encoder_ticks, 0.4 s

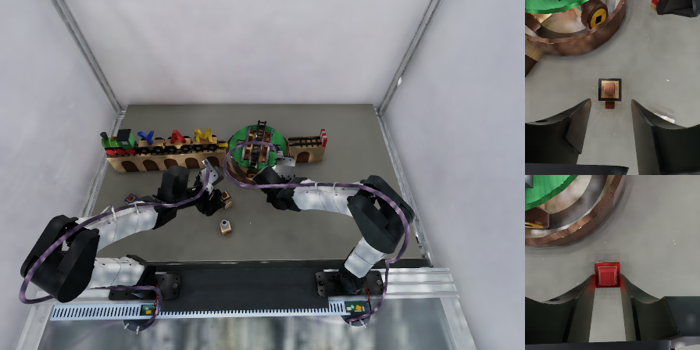R joints 47 92 50 -18 37 45, 289 -107 50, 69 -10 -72, -13 -99 1, 31. L joints -28 72 27 9 23 15, 263 99 79, 47 -71 -52, -83 -56 1, 51. Camera -184 -23 902, 54 -2 -84, -2 -100 2
2584,3097,2611,1838,2464,2554,31,1731,2867,2352,2156,2315,2221,51

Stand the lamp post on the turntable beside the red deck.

2584,3098,2611,1838,2464,2554,0,1707,2944,2375,2241,2292,2197,51
